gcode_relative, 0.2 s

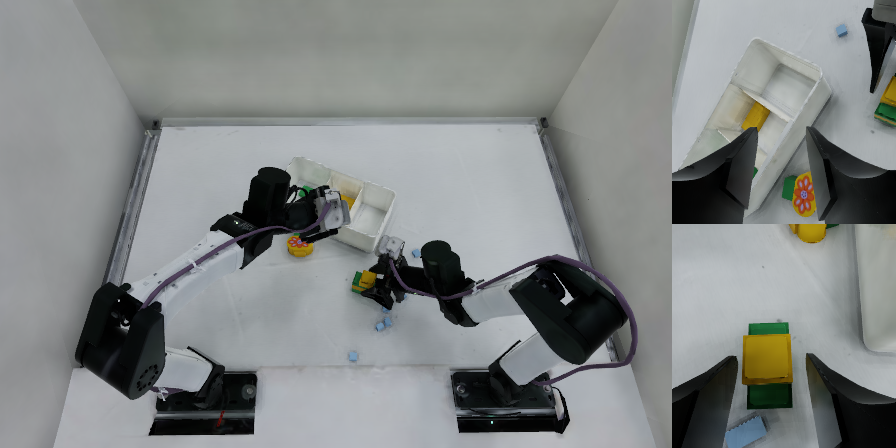R 229 -37 51, 33 87 -36, 94 -35 -1, 55. L 314 39 195, 35 -84 -41, -89 -17 -42, 41. Camera -173 42 969, 52 -1 -86, -1 -100 0

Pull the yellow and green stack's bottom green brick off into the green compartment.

T1 G91 G1 X0.0 Y0.0 Z0.0 A0.0 B0.0 C0.0 S55.3
T2 G91 G1 X0.6 Y0.0 Z0.1 A0.0 B0.0 C0.0 S40.2
